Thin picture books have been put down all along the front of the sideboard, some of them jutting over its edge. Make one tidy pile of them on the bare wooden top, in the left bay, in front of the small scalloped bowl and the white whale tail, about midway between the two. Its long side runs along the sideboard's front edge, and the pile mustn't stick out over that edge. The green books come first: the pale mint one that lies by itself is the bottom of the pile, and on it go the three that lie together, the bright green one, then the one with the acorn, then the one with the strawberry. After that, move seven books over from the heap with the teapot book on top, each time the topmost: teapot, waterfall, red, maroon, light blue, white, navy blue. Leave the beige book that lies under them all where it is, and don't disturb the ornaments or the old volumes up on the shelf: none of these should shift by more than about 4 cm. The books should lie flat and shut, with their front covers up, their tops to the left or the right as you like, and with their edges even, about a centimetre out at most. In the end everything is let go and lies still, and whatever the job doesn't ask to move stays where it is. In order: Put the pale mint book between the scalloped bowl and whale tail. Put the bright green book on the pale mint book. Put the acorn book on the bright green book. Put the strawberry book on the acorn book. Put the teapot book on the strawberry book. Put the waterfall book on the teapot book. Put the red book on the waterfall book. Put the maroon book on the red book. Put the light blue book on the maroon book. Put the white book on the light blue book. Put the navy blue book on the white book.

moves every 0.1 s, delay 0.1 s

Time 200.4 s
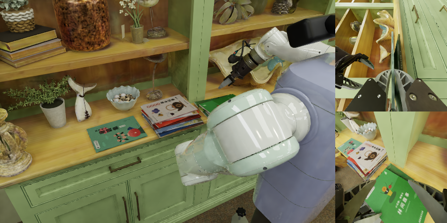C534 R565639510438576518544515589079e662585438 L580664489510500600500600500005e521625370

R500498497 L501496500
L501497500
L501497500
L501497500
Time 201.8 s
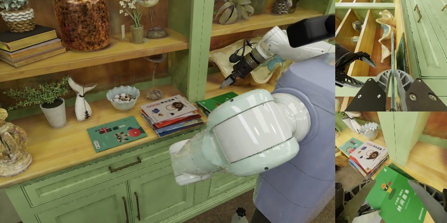C534 R566638509438577518543515589079e664584437 L578659488510500599501600500005e514623369

L441477481
L433482478
L427489476499500501497
L426492475
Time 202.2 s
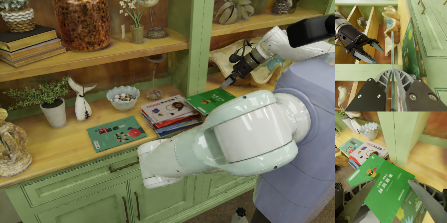C534 R566638509438577518543515589079e664584437 L557650480511500599501600500005e494616360

L425496473
L425498472
L425500472500500501497
L425501472
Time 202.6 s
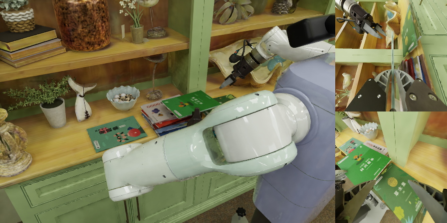C534 R566638509438577518543515589079e664584437 L530648469513500599501600500005e478606344

L425503471
L425504470
L425505470
L426506470
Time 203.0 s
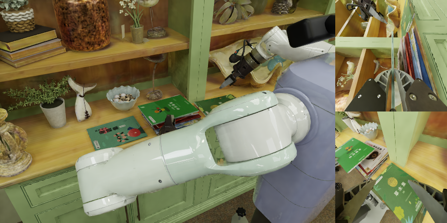C534 R566638509438577518543515589079e664584437 L503649458514499599501600501005e471596330

L426507469499499501497
L427508469
L427511469
L429514469500499502497
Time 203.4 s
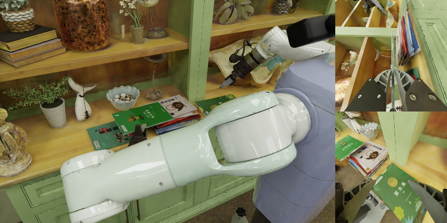C534 R566638509438577518543515589079e664584437 L476651446515499599502600500005e470591322

L442521474
L454527480
L480531491
L493534497
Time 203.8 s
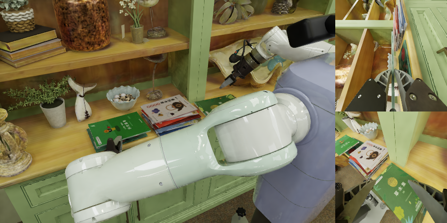C534 R566638509438577518543515589079e664584437 L455659436514500599500600500005e471594324

L503526501
L503517501
L501508501
L500506500
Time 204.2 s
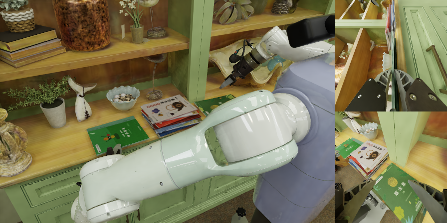C534 R566638509438577518543515589079e664584437 L454667436514500599500600500005e474601329

L500506500
L500505500
L507503492491501501515
L513502484483501502515
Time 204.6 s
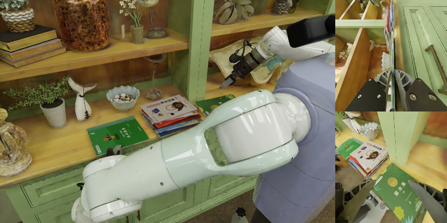C534 R566638509438577518543515589079e664584437 L454669436514501599499600499006e474600328

L517499480475501503511
L513494483472499504500
L505487492478499504500
L500488497483499503500
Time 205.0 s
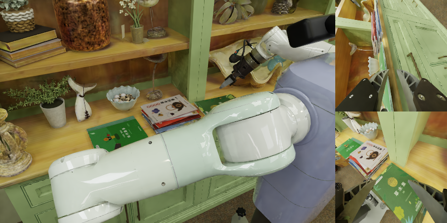C534 R566638509438577518543515589079e664584437 L461671430514537592495593463018e469583315

L494493507492499502482
L492494515499500500482
L490500518500500500493
L490500522
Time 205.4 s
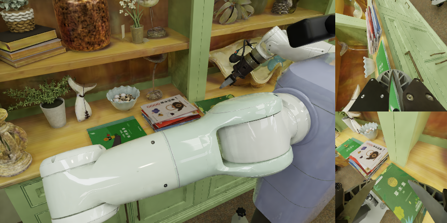C534 R566638509438577518543515589079e664584437 L459669433513547587493588454000e468579313

L491500521
L491499520
L493499514
L496499510
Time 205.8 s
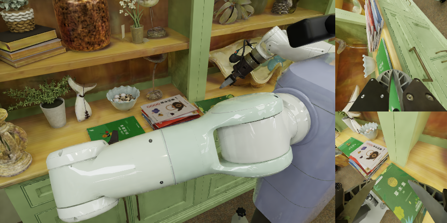C534 R566638509438577518543515589079e664584437 L456669440513547587493588454000e468581319

L499500502
L501500496
L508494483511500498526
L513489473522500496526
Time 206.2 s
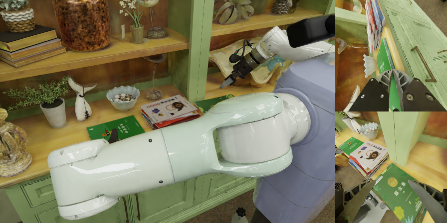C534 R566638509438577518543515589079e664584437 L456666441513543589493590458004e468582319

L511499468517499496519
L507502476512499497500
L503499489506500498500
L501505495
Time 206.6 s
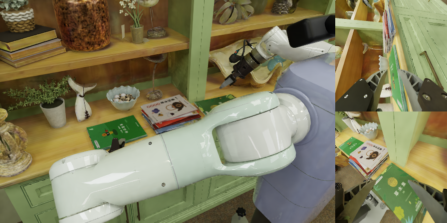C534 R566638509438577518543515589079e664584437 L460662432514519597497598481026e469584315

L500502499
L499502499
hold
hold
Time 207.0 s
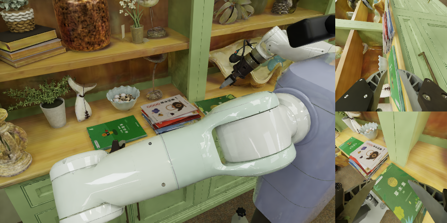C534 R566638509438577518543515589079e664584437 L460663431515519597497598481026e469585315

hold
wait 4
L508500502
L516500503
L535499507501500500500
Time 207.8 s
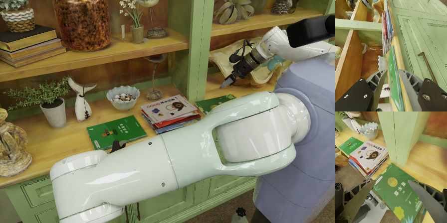C534 R566638509438577518543515589079e664584437 L462663432515520597497598481026e469585315

L547500509
L562500514502500498500
L568500517503500498500
L574500521503501498500
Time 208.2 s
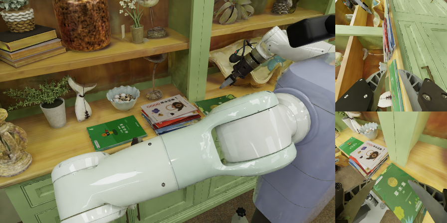C534 R566638509438577518543515589079e664584437 L476663436512518598496598482026e469586315

L573500523503500498500
L573499525504500498500
L574499526504501497500
L573499527504501497500
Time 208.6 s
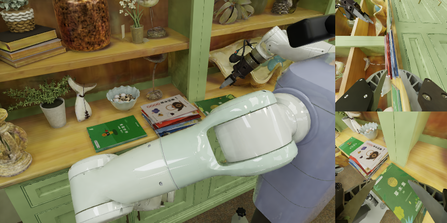C534 R566638509438577518543515589079e664584437 L506664446511513599496599487026e472596325

L572498529504500498500
L572498529504500498500
L571498530505500498500
L570498531505500498500
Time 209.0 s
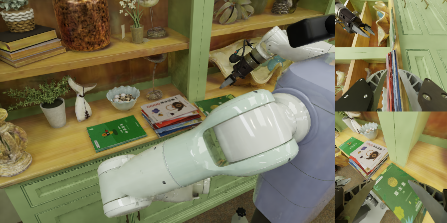C534 R566638509438577518543515589079e664584437 L532664457509508599498600493026e480610339

L570497531504500498500
L570497531504500498500
L570497532504500498500
L563497529
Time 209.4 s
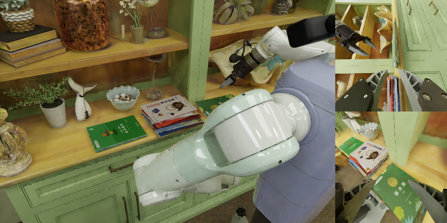C534 R566638509438577518543515589079e664584437 L557664470508502600499600498026e497621354

L556495526
L539496519
L527497513
L512499506
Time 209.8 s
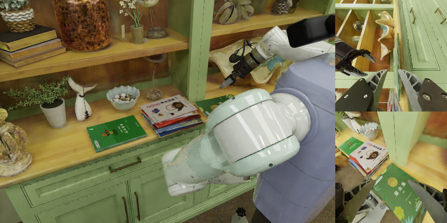C534 R566638509438577518543515589079e664584437 L576664478509501600500600499026e512626363

L504499502
hold
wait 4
R497506507 L498502501
R493512513 L496503502
